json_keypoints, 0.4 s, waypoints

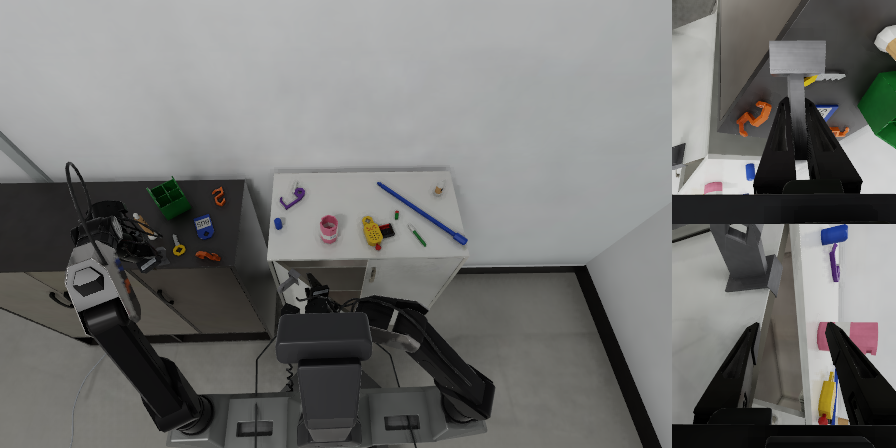R 297 47 19, 87 36 -35, 42 -13 90, 54. L 367 444 82, 30 -9 -95, 79 57 20, 9. Camera -81 -7 958, 52 -3 -86, -4 -100 1
{"right": {"points": [193.1, 4.8, 61.1, 281.5, 52.2, -14.5, 312.5, 42.7, 52.3]}, "left": {"points": [330.2, 455.1, 195.4, 378.0, 452.7, 84.4, 355.1, 436.1, 78.6]}}

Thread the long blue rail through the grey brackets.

{"right": {"points": [213.4, -48.7, 114.3, 297.1, -7.6, 31.0, 331.2, -13.3, 91.9]}, "left": {"points": [311.6, 400.8, 193.4, 356.1, 393.5, 81.8, 337.6, 387.7, 76.6]}}
